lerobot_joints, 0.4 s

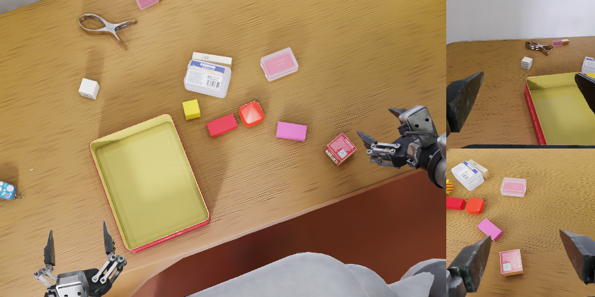R joints -129 54 71 136 42 -32 -13, 297 -344 202, 69 18 -70, 27 -96 2, 71. L joints 127 -74 -34 -135 -10 -9 2, 295 208 223, 95 -17 -26, -17 -99 1, 88. Camera 98 20 1299, 22 -8 -97, -34 -94 0
{"right_j1.pos": -129.1, "right_j2.pos": 54.3, "right_j3.pos": 71.3, "right_j4.pos": 135.8, "right_j5.pos": 41.7, "right_j6.pos": -32.2, "right_j7.pos": -12.6, "right_grip.pos": 81, "left_j1.pos": 126.8, "left_j2.pos": -73.8, "left_j3.pos": -34.2, "left_j4.pos": -134.7, "left_j5.pos": -9.8, "left_j6.pos": -8.9, "left_j7.pos": 1.8, "left_grip.pos": 100}

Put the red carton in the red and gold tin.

{"right_j1.pos": -126.8, "right_j2.pos": 42.6, "right_j3.pos": 63.4, "right_j4.pos": 134.2, "right_j5.pos": 48.8, "right_j6.pos": -39.4, "right_j7.pos": -0.8, "right_grip.pos": 79, "left_j1.pos": 126.8, "left_j2.pos": -73.8, "left_j3.pos": -34.2, "left_j4.pos": -134.7, "left_j5.pos": -9.8, "left_j6.pos": -8.9, "left_j7.pos": 1.8, "left_grip.pos": 100}
